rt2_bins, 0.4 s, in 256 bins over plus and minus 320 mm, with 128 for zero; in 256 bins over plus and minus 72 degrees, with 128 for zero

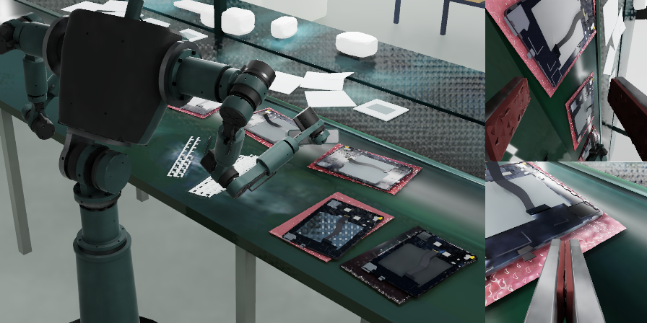R 719 -280 31, 73 53 -44, 58 -81 0, 0. L 683 270 128, 67 -46 -58, 47 -34 81, 50. Base. Head 0 62. Camera -1295 -1281 1126, 75 46 -47, 52 -85 0

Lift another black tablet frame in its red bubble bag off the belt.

0 127 132 129 127 127 132 255 128 128 128 128 128 128 107 128 128 128 128 128
